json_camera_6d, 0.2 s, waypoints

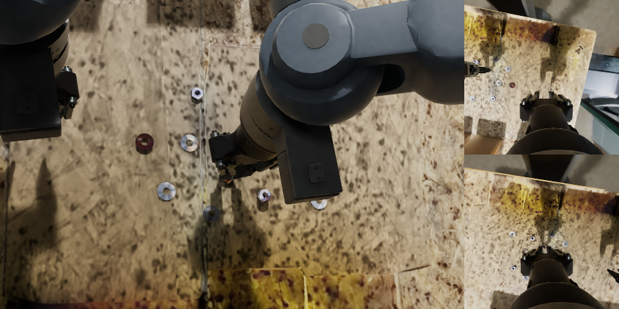R -3 25 740, -25 32 91, -95 10 -29, 13. L -216 -27 670, -25 32 92, -95 12 -30, 32. Camera 700, 25 -32 -91
{"right": {"position": [-0.003, 0.025, 0.740], "rotation": [0.182, 0.942, -0.281, -0.952, 0.097, -0.290], "gripper": 0.013}, "left": {"position": [-0.216, -0.027, 0.670], "rotation": [0.205, 0.940, -0.271, -0.947, 0.121, -0.297], "gripper": 0.032}}

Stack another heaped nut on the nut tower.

{"right": {"position": [0.001, 0.020, 0.723], "rotation": [0.174, 0.942, -0.286, -0.954, 0.090, -0.287], "gripper": 0.002}, "left": {"position": [-0.217, -0.026, 0.670], "rotation": [0.205, 0.940, -0.271, -0.947, 0.121, -0.297], "gripper": 0.032}}
